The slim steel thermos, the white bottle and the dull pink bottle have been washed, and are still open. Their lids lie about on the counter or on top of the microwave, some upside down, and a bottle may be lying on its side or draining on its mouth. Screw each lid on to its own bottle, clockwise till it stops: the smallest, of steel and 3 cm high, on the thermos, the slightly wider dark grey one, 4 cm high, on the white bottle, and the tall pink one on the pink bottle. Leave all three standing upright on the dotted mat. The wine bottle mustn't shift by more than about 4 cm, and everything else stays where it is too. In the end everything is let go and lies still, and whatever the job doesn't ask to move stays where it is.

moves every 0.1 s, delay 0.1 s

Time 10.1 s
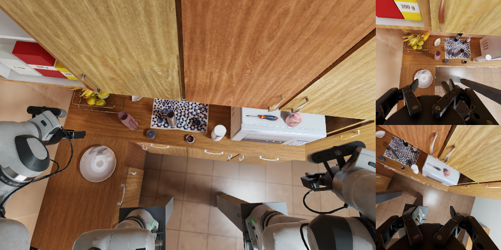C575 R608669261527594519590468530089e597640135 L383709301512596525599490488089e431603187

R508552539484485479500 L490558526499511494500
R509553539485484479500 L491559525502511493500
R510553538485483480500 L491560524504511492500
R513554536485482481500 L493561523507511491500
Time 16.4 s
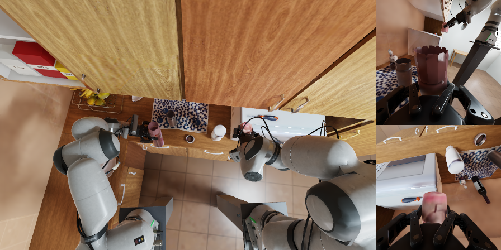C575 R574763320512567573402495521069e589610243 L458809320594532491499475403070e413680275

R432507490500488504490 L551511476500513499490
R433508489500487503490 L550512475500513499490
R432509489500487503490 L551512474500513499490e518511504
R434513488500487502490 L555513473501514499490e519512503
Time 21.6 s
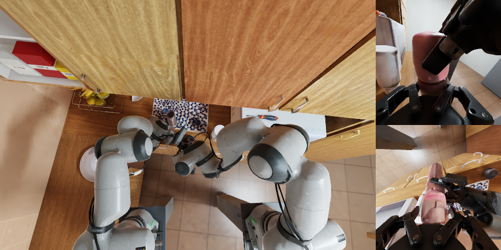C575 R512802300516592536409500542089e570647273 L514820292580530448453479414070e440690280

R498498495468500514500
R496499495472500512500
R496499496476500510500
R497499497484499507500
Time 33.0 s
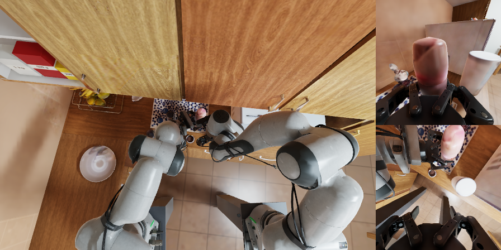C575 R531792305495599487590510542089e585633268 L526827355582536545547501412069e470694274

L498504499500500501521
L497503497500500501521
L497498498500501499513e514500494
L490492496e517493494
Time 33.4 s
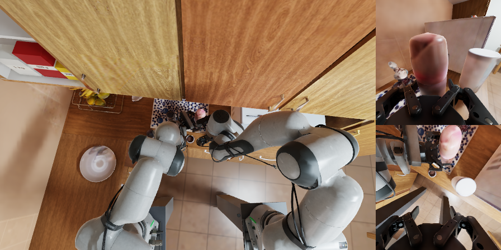C575 R531792305495599487590510542089e585633268 L525828354582537544547501412087e471695274

L485490491
R501498499 L479488486499499501500
R502495498500500499500 L473484486499498502500
R506485493499501497500 L478486479494498507500e522467491
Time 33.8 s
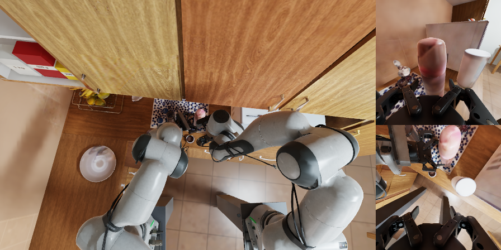C575 R531792305495599487590510542089e585632267 L517825350581539544548500412089e476690272

R510476488498502495500 L485490473490497511500e536466483
R516463481496503495500 L495495471487497518500
R520456476494504495500 L498498470485498522500
R522453471492505501500 L495501473487501525500
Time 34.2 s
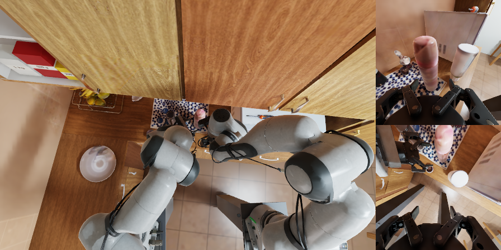C575 R537780299502599483592505538089e587623259 L512824339569561539551497414089e487677266

R519455469492505506500 L495504474489504526500e532485471
R515468467491505514500 L496509474491508526500e532497471
R509478468492505518500 L496510477493512526500
R497498471493505524500 L493512484495515524500
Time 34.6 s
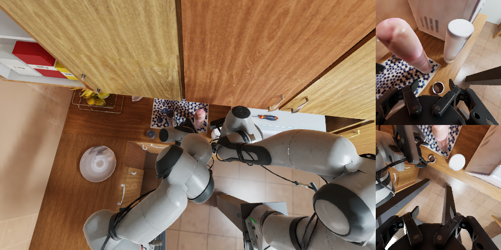C575 R544765289493596473594515532089e593611244 L510826328546586525545502411089e498670256

R492511474494505525500 L492515487496518523500
R483530479494504526500 L493518490497520521500
R481539484495503526500 L495518492498520519500
R479549491494501523500 L493520498498520514500
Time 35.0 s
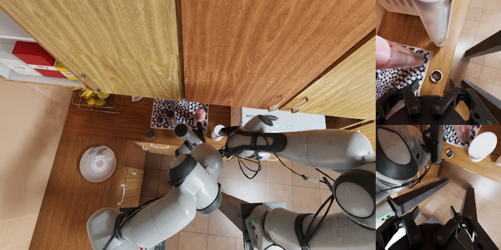C575 R541769277459584465584550523089e606615248 L508832321518598511516508402089e506677248

R481553496494500519500 L492520503497519511500
R483548502495498514500 L493518507495516507500
R485541502495497511500 L494515508495512505500e493517508
R492526503496498507500 L497509507496507503500e492509510
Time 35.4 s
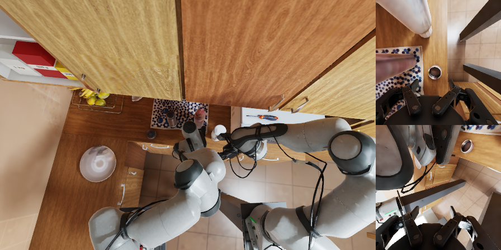C575 R533790274436565458565574517089e626646270 L505841321503600504486504401089e509688244

R495518503497499504500 L498505506497504501500
R497507500 L500501503
R499502499
hold
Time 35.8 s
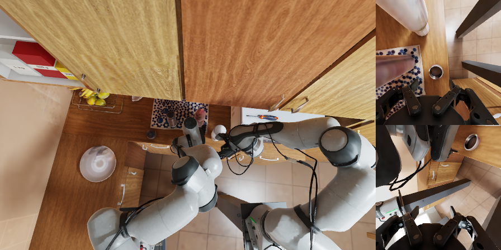C575 R530798274433558454559580515089e627658275 L504845323500600500478500403089e506691248

hold
hold
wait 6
L501507499
L502513498
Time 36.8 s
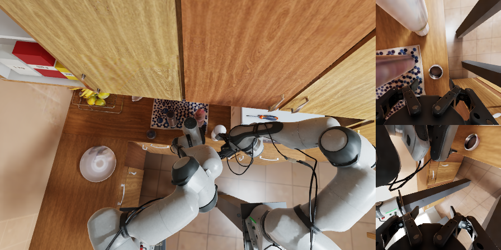C575 R531798274433558454559579515089e627658275 L504844323500600499478499402089e506692247

L503525499
L503532501
L502534503
L501532503e482525513
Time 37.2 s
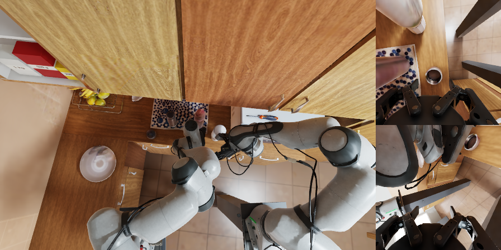C575 R531798274433558454559579515089e627658275 L504854322500600499478499402089e505699248

L502522503e484516513
L501515504
L501506503500500500460
L502504499501501501460
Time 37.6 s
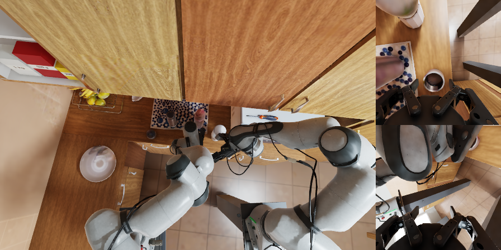C575 R531798274433559454559579515089e627658275 L504862323501600499478499402088e499706251

L501501501501500501460e497498504
L499501501500500500460e495498506
L499500502500500499460
L500499502500500499460
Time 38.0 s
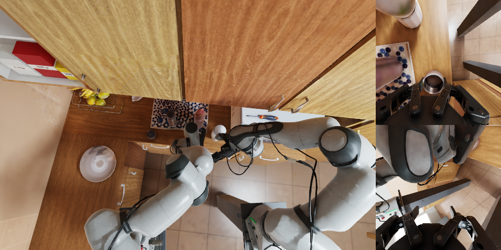C575 R531798274433559454559579515089e627658275 L504863322500600500478500402058e499707251

L501501499500500500460
L500501499500500500460
hold
hold
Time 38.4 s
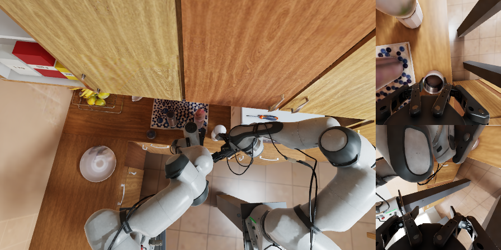C575 R531798274433559454559579515089e627658275 L505863322500600500478500402058e499707252

hold
hold
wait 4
L500495499
L500490498
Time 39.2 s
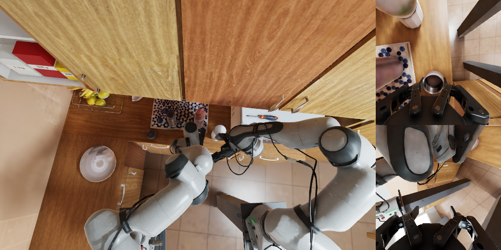C575 R531798274433559454559579515089e627657275 L505863322500600500478500403058e499705252

R503492498494503496500 L499480491497499497490
R506484496489505492500 L499474486495498494490
R509467493482510488500 L498465480490496488490e482447529
R509457491476515485500 L497460477487495483490e469444536
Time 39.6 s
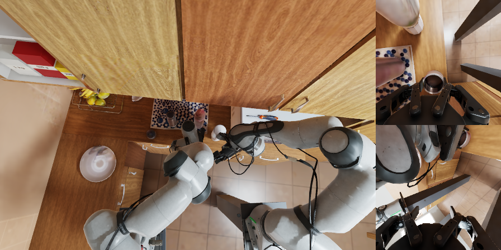C575 R532795273434558453564577506089e625654274 L505856320505600496479497402058e500697254

R507448490474522485500 L495457478483493476490
R503445492474527486500 L494460478482490474490
R494451495481530491500 L497464479483489473490
R487458499487530494500 L498465481484489473490
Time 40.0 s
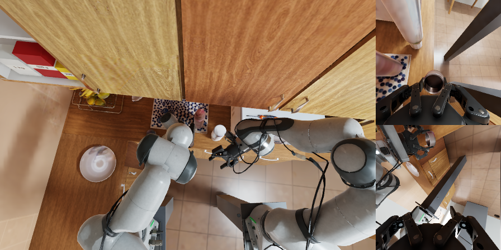C575 R534772270430555455571551451089e620632262 L504837310542587474488477403058e480676270

R477475504494529498500 L497466484485489473490
R473487506499527501500 L495468487486488474490
R470503511504523505500 L496471488488488476490
R471513513508519507500 L497472488489489477490
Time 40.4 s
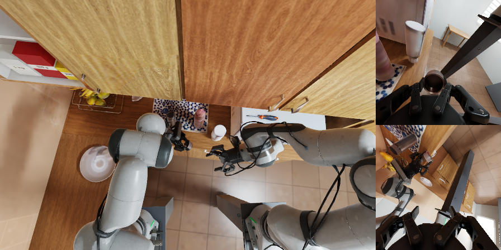C575 R527763272419554478549543424089e621623253 L502823304573561468492462408058e460672278

R471527519510515510500 L497473488489489477490e454515506
R472535523512512512500 L496472489488488476490e452519504
R475547530513506515500 L492471488488487475490
R475553532514501517500 L491471488488487474490
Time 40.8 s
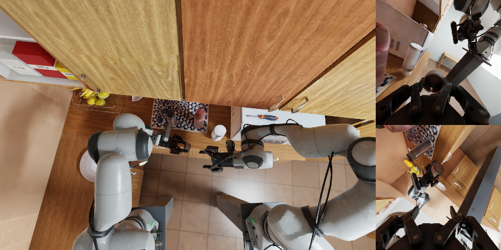C575 R514774279409541506522561424089e636653267 L500809298595520478491447415058e439679280

R481547531511497515500 L495476489490489478490
R486539529509495513500e481551518 L496481492491490481490
R492523522506495509500e483528511 L498487496494494488490
R494515515502495506500 L498492498496496493490
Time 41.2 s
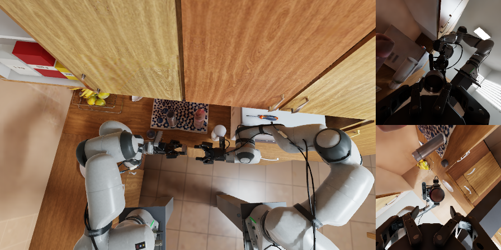C575 R507793291402521508511576436089e632678276 L498798294599487493487439422058e425689279

R496505505500497503500 L500497500498499497490
R500501503
L500502499
hold
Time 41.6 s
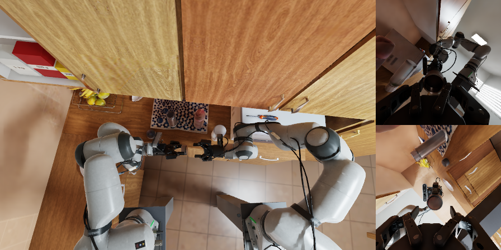C575 R506796293402518504511577437089e628682278 L497797294598483495485438423058e423691278

R499498500
R499498500
hold
hold
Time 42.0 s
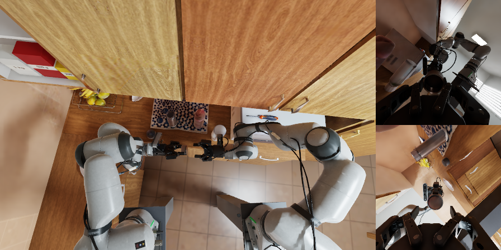C575 R506795293402517504511577437089e629682278 L497797293598483495485438423058e423691278

hold
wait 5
R496501501
R492502501
R483504502
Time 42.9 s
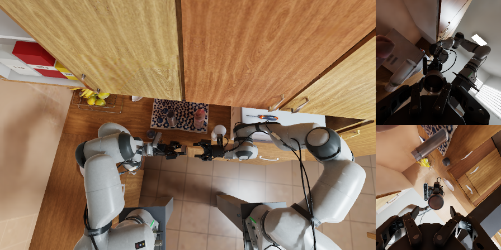C575 R505795293401516504510577437089e628683278 L497797294598483495485438423058e424691278

R476505502
R473506502
R475506502501501498500e477505508
R483504503e481500507
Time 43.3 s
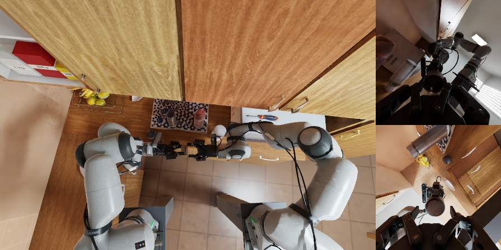C575 R497796293401516504510577437089e624687280 L497797294598483495485438423058e424691278

R488503501
R496501501500500500460
R500500502500500500460
R501500501500500500460
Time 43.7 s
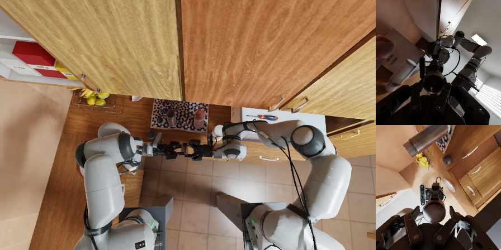C575 R491798294402518504511577437081e619687282 L497797294598483495485438423058e424691278

R500500499500500500460
R500500499500500500460
R499499500500500500460e496497502
R499499500500500500460
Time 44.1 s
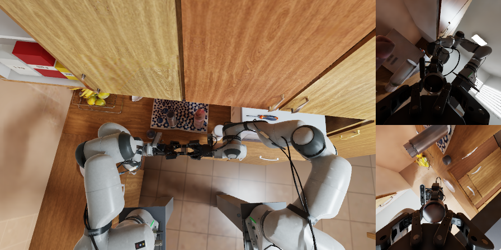C575 R492798294402518504511577437059e619687282 L497797294598483495485438423058e424691278

R499499500500500500460 L500500500501500501532
L500501500501500501532
R502499500 L498501500500500501532
R506500499 L495500500500500500523
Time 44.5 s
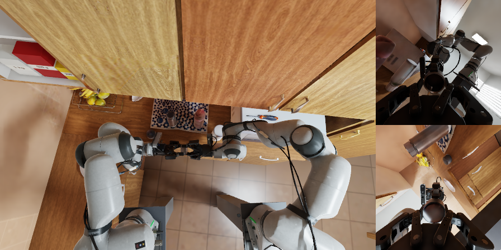C575 R491798294402517504511577437059e618687282 L497797294598483495486438423066e424691278

R516498497502501499490 L485502503501499500514
R523495495504501499490e510484497 L478503505502499501505
R534491487510500495490e515470494 L467508514505499503500
R538489480516498490490 L463511521507498506500
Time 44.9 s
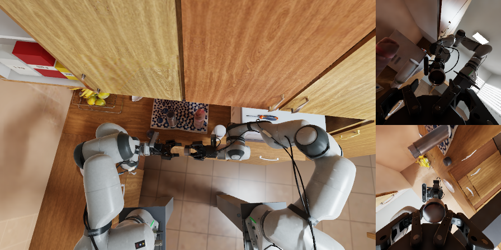C575 R498797293402519506512580441059e621682281 L491799295599486496488440421089e422691278

R534489474521492484490 L461516534510497509500
R531493474525487481490 L462520541512496511500
R520500487525480479490 L464521550513496513500
R513506498524476478490 L466522552513495513500
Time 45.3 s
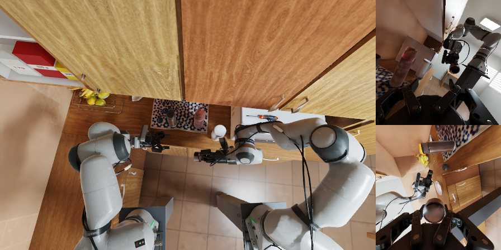C575 R512794283408540501539589475059e622664278 L475806311600501499500452412089e417692276

R509507518523473477490 L468523553513494513500e491508496
R510503529521472477490e439457495 L469524553513494513500e491511495
R517489543520475477490e441450483 L473523552514494514500
R521479545519477478490 L479522550515494514500
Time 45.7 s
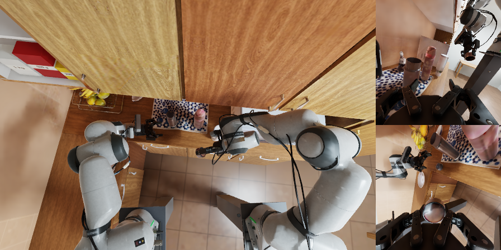C575 R516795289426567489564574521059e605648277 L463815331598519509514470406089e415694275

R521472538516483481490 L490519542514494511500
R521473531513487484490 L494518532513495509500
R517482520509492489490 L497512519509496506500
R511486513505496493490 L499506512506497504500
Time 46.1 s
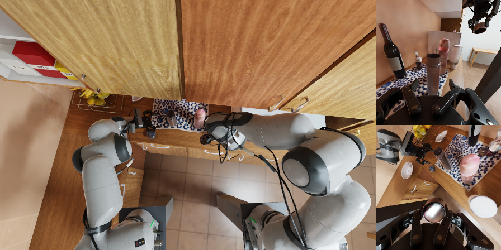C575 R524783308453588493570542557059e585628265 L457824349592533522525495403089e417699275

R506496504502499497490 L500502505503499502500e496500499
R504499502 L499501502e494500498
R502501500 L497498500
R502501501 L496498500
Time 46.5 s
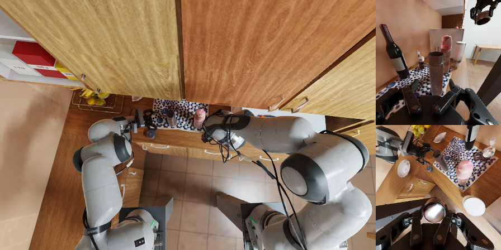C575 R526781310457590494571538560059e583625261 L458825351590535525526500404089e417699275

R502501501
hold
hold
hold
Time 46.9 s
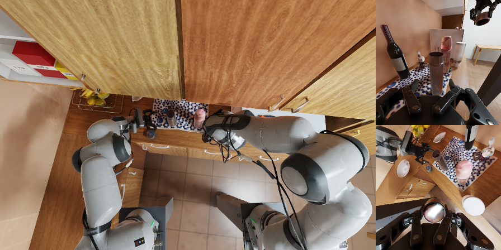C575 R526781310457590495571537560059e583625261 L457825351591534525527500404089e417699275

hold
hold
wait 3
L506503501
L512505502
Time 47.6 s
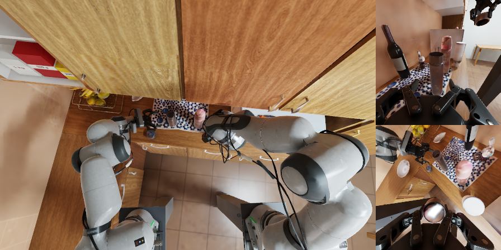C575 R526781310457590495571537560059e583625261 L457825351591534525527500404089e417699275

L523510504
L529512507
L531513509
L529513510
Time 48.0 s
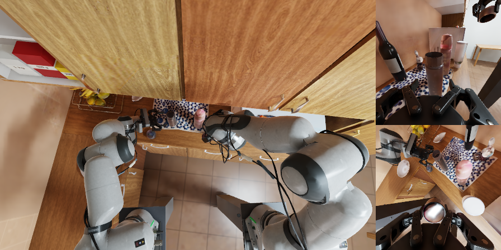C575 R526781310457590495571537560059e583625261 L467828352591534525526499404089e420702275

L526512509
L524512509
L517508507
L511505505
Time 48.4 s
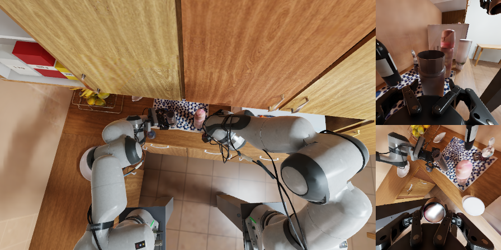C575 R526781310457590495571537560059e583625261 L478833355591535525526499404089e426708275

L504502502500500500460
L501502501500500500460
L500502501500500500460
L501501501500500500460
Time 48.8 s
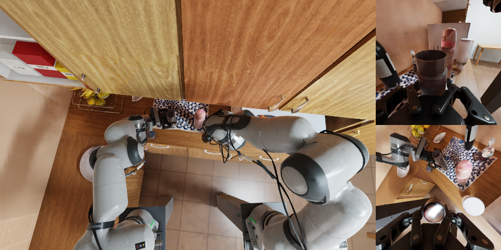C575 R526781310457590495571537560059e583625261 L479833356590535525527499404072e428709275

L501501500500500500460
L501501500500500500460
L501501500500500500460
L500496499500500500460
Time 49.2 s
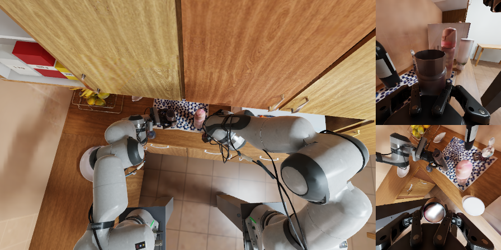C575 R526781310457590495571537560059e583625261 L480833356590535525527499404059e428709275

R499500500 L500492498
R497505498499500499490 L502482490498504501490
R495509495498500497490 L504474485495508503490
R491513493497501495490 L510473470491515506490
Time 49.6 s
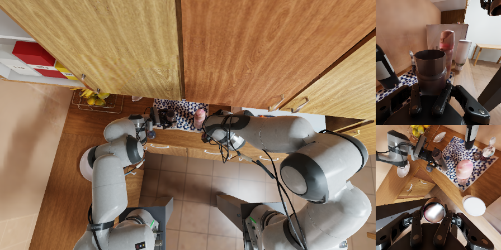C575 R526782309458590494571537560059e582626262 L480830354591536521523498403059e429703276

R488513493496502494490 L514476461490518509490
R487512494495502496490 L521488447489522511490
R488512495495502498490 L524496440489525512490
R489511498497502503490 L526504436490526512490
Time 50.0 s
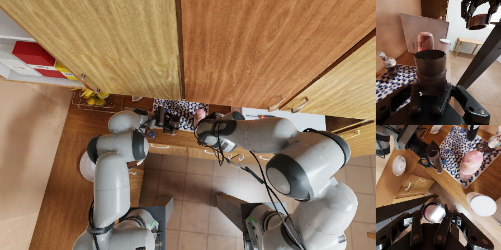C575 R520787306463592490575536555059e576629263 L487823336586550488495484401059e438688280

R489512499498501505490 L526508436492525512490
R489516501501500507490 L523506441493523511490e533487497
R488519503503498507490 L522504447495521511490e531488496
R489520502504498506490 L516500463497515507490
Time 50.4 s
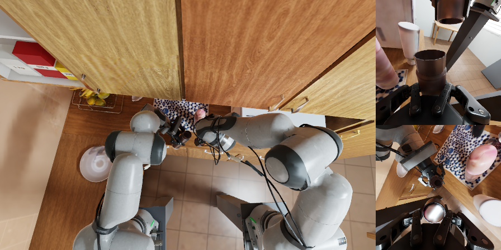C575 R515793305456589489572543555059e578636269 L499827309565560453464470412059e454683279

R490518502503499505490 L512498471497511505490
R493512501502500503490 L505497485498506503490
R494507501 L501495494
R497502500 L499495499
